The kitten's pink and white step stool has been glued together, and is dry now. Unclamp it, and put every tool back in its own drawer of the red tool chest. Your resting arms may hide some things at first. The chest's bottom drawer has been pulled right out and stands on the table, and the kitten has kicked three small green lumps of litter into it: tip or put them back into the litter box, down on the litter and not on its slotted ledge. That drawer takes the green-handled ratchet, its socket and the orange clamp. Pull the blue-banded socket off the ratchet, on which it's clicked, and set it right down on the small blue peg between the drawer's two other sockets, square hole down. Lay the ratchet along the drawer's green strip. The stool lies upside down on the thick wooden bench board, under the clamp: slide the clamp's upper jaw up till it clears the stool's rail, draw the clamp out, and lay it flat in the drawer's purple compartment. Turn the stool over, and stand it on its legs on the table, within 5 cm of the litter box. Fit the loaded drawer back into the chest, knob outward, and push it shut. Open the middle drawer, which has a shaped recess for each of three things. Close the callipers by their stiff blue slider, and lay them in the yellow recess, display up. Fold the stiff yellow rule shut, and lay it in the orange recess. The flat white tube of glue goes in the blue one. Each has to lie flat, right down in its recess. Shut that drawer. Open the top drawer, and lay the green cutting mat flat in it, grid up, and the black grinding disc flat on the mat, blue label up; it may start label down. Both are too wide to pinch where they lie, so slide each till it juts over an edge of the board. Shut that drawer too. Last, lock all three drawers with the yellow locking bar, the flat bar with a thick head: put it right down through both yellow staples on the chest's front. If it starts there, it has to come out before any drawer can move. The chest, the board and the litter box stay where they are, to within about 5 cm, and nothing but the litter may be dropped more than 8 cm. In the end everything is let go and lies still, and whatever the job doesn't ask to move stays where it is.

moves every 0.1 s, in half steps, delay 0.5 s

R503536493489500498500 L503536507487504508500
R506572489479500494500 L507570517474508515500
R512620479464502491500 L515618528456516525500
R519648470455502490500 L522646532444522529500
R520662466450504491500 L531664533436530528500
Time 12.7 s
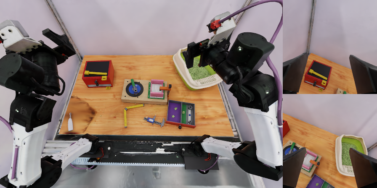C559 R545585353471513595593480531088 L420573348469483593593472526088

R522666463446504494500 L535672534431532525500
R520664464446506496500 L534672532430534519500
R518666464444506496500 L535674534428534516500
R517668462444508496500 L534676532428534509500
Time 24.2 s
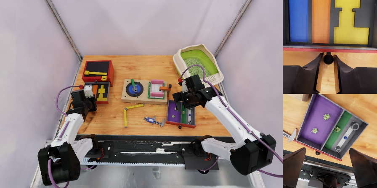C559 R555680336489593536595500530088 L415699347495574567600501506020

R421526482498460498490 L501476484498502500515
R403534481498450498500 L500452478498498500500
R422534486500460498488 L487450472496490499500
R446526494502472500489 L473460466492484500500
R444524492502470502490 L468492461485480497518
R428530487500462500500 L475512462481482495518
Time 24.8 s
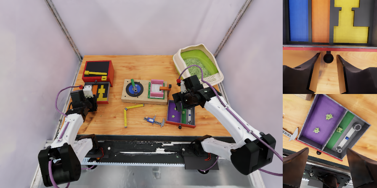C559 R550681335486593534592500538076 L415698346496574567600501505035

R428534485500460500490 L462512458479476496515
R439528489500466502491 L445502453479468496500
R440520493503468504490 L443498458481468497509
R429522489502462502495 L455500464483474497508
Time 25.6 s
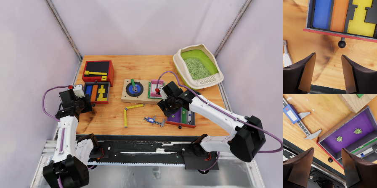C559 R531688330478594525573500568052 L404686338484577562597500525059

R388520488503446507500 L446498459483470495512
R389522484503446507500 L464504470485480495512
R423512490503460507500 L463506464482478491510
R450502495503474507500 L442502452480468490500
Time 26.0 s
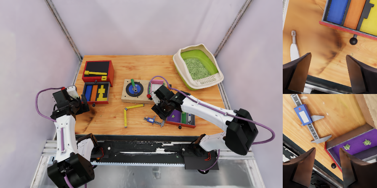C559 R523693327476595518561500579047 L401686334480580557594500533074

R471494499503486507500 L424496443479460488500
R480492500503492507500 L426496443479460488500
R482494499501494508500 L458504461484476489500
R481494497501494506500 L485510476488490492500
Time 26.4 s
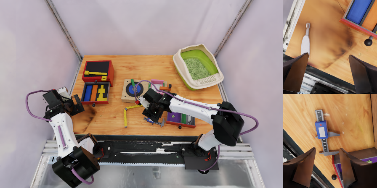C559 R509697325473596511540501592047 L393685329474583550589501545086

R485496497501494506500 L504514487491498494500
R487496498501496504500 L504512491493500495500
R494500499 L503512493493500495500
L501510496493500497500
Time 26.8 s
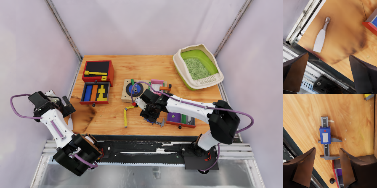C559 R507697325471595511537500593047 L381682322468587538577501564086

L501510496495498497500
L499508496
L500504498
L500504498
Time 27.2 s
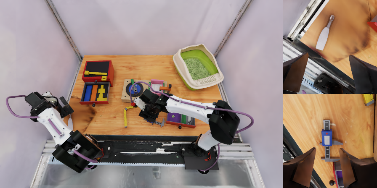C559 R506696325469594511535501594047 L381682321469588536577501564086

hold
hold
hold
R500518498
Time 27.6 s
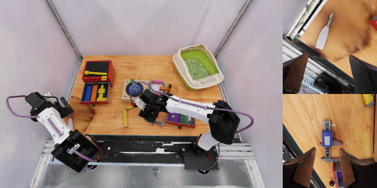C559 R505696325468594511535501594047 L382683321470589535577500564086

R500536498
R500534498
R503544495
R507546493
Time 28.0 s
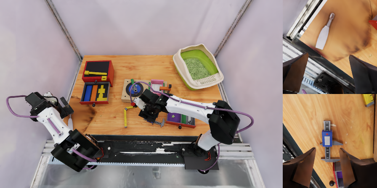C559 R505696325468594511535501594047 L381683321470589535577501564086

R506548491
R508544490
R508536490
R507532493
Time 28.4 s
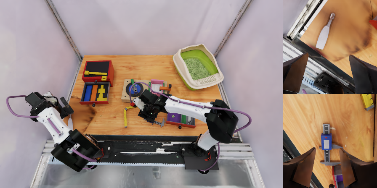C559 R504699325468594511535501594047 L381683321470589534577501564086

R509532492
R510536490
R512536490
R512532488
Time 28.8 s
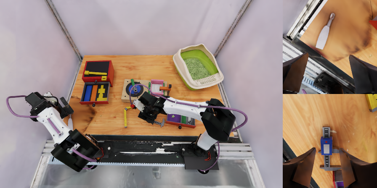C559 R504704325468594511534501594047 L381683321470589534577501564086

R510524490
R512518490
R512516490
R514516489
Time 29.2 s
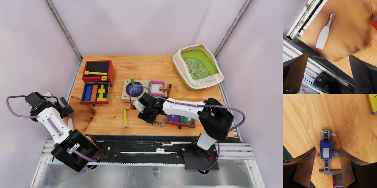C559 R503706326467594511534501594047 L381683321470589534576501564086

R514516489
R514514489
R509508494
R504504497
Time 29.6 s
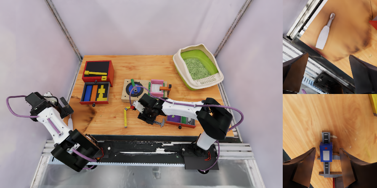C559 R503707326467594512534501594047 L381683321470589534576501564086

hold
hold
R502500502502500500460
R502500502502500500460
